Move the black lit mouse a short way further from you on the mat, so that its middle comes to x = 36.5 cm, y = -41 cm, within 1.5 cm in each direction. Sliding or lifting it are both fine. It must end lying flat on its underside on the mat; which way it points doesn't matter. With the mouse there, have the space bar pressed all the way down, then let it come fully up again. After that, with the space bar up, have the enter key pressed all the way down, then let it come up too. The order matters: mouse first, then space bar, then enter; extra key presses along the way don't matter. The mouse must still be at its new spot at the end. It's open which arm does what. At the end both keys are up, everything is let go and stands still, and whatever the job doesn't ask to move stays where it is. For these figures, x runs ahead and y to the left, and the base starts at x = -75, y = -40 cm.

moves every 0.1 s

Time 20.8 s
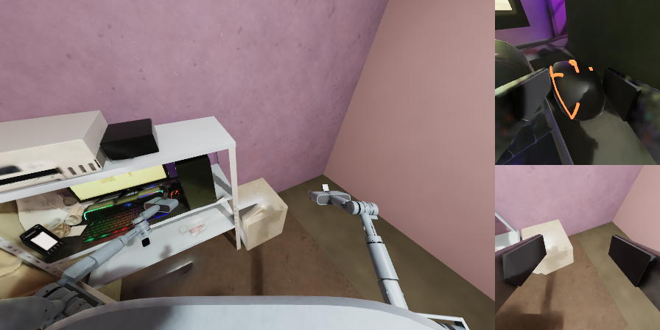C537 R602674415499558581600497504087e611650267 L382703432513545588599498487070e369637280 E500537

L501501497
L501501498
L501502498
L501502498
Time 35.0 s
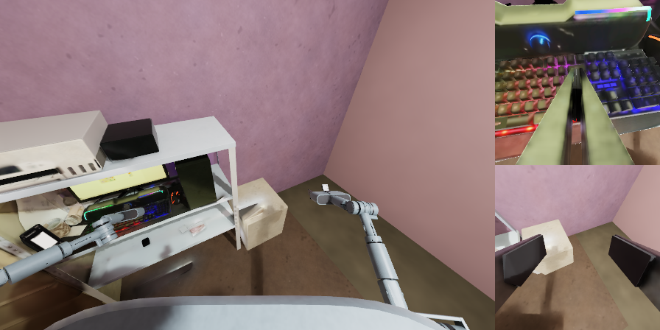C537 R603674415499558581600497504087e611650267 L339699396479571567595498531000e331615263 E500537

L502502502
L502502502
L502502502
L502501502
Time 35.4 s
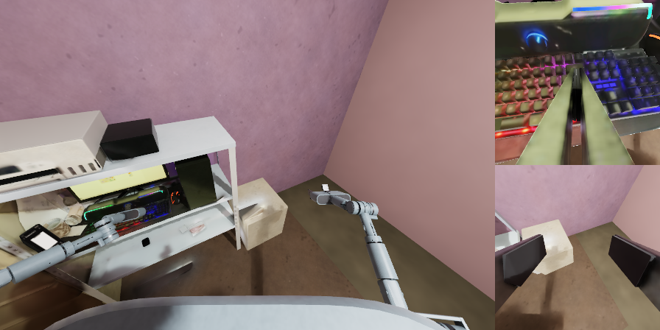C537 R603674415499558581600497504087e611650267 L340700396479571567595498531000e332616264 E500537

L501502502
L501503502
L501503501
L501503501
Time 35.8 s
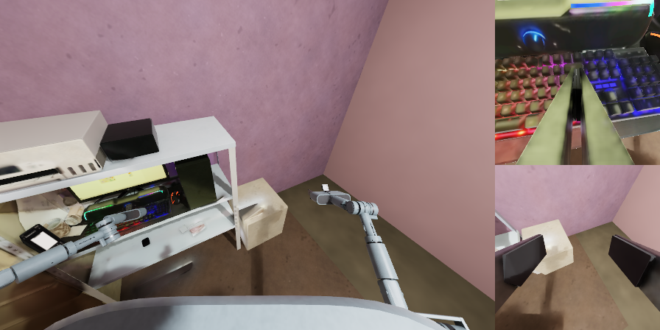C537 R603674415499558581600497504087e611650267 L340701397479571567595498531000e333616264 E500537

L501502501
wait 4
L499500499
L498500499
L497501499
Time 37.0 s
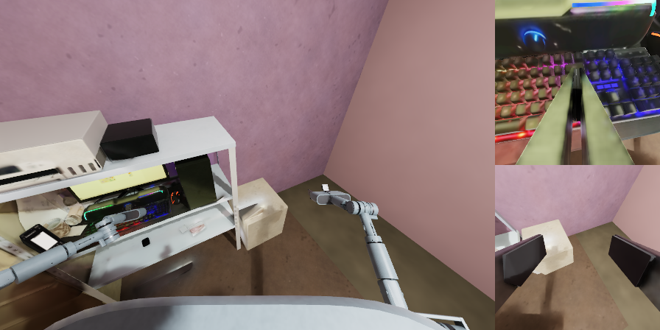C537 R603674415499558581600497504087e611650267 L339701397479571568595498531000e333616264 E500537

L499503500
L500502500
L500502500
L500503500
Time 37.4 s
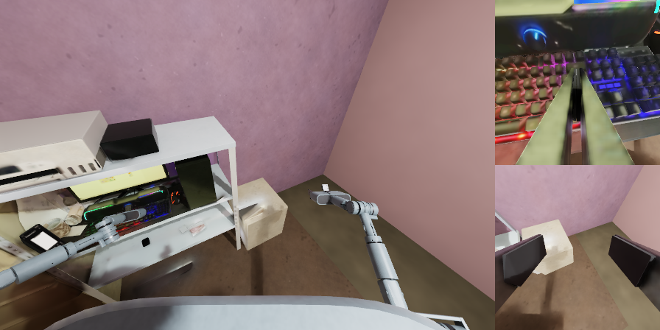C537 R603674415499558581600497504087e611650267 L339702397479571568595498531000e333617264 E500537

L500502500
L500502500
L500503500
L500502500
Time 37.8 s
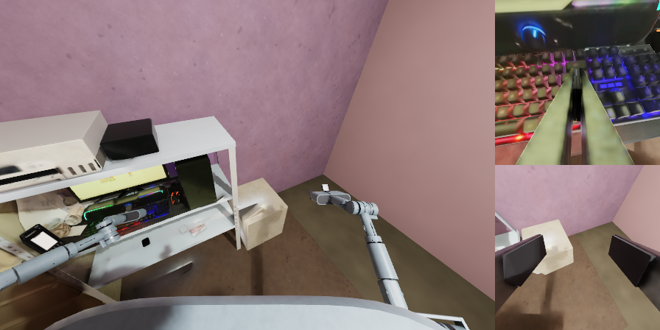C537 R602674415499558581600497504087e611650267 L339703397479571568595498531000e334617264 E500537

L500502500
L500503500
L500503500
L500503500
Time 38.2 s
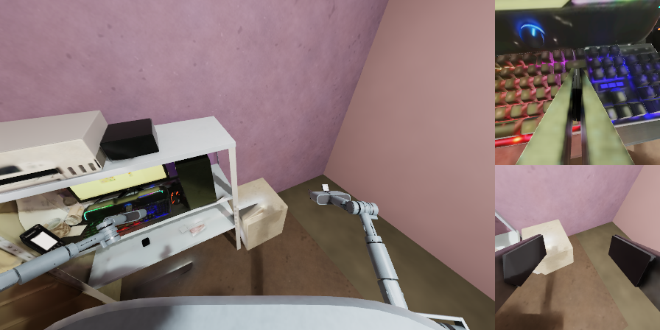C537 R602674415499558581600497504087e611650267 L339704397479570568595498531000e334618264 E500537

L500503499
L500500500
L500500500
hold
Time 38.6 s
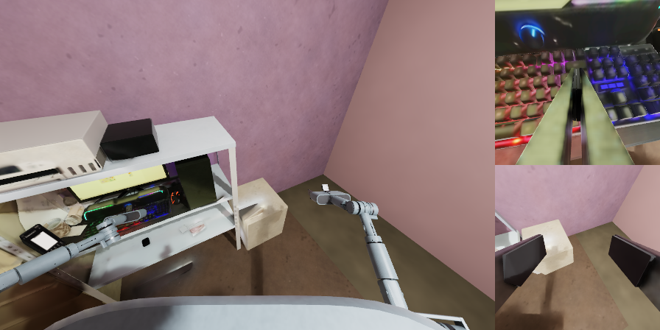C537 R603674415499558581600497504087e611650267 L339704398479570568595498531000e334618264 E500537

hold
L500494500
L500487500
L503477492500500500514
L505470484500500500509
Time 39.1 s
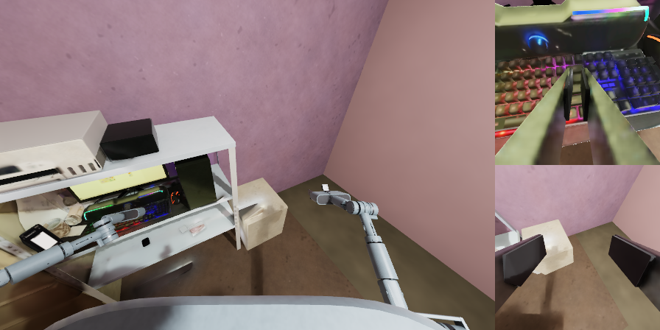C537 R603674415499558581600497504087e611650267 L340697395479571568595498531010e330614262 E500537

L508468476500501500534
L510466470500501500534
L511467468500500500540
L510468468500500500535e485481477
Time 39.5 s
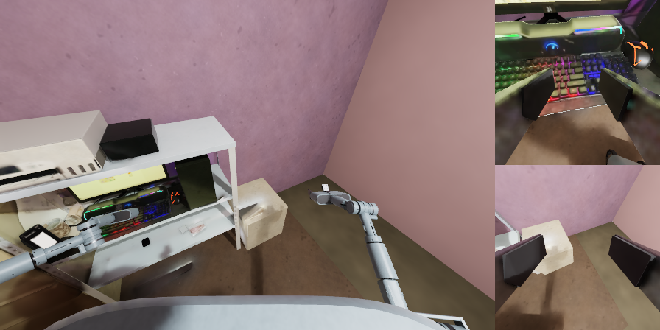C537 R602674415499558581600497504087e611650267 L344682382479571568595498531068e322605254 E500537

L509476475500501500528e489485482
L505482482500500500512
L503492491
L500499498
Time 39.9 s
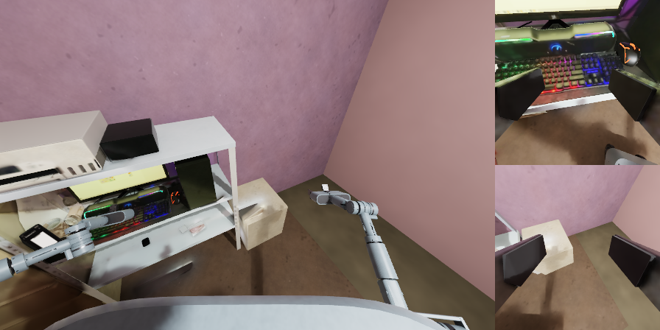C537 R602674415499558581600497504087e611650267 L346676376479571568595499531088e319600249 E500537

hold
hold
hold
hold
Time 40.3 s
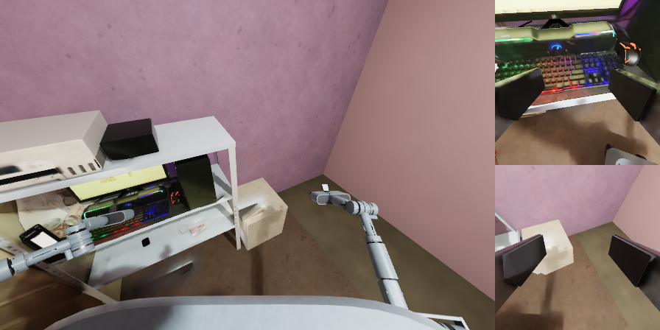C537 R602674415499558581600497504087e611650267 L346676376479571568595499531088e319600249 E500537

hold
hold
hold
hold
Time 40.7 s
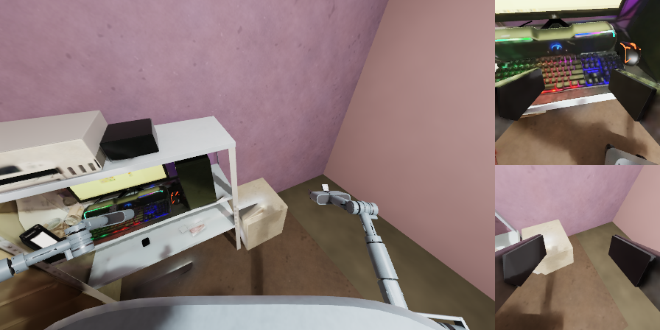C537 R602674415499558581600497504087e611650267 L346676376479571568595499531088e319600249 E500537

hold
hold
hold
hold
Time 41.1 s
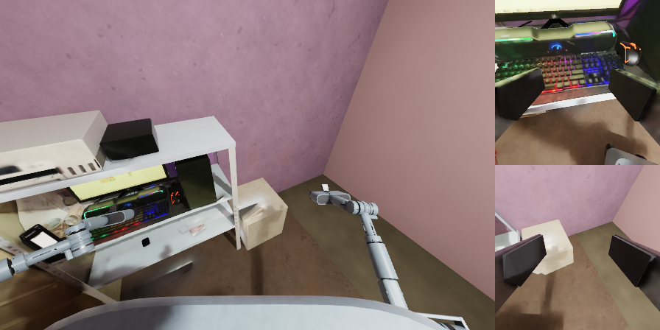C537 R602674415499558581600497504087e611650267 L346676376479571568595499531088e319600249 E500537

done
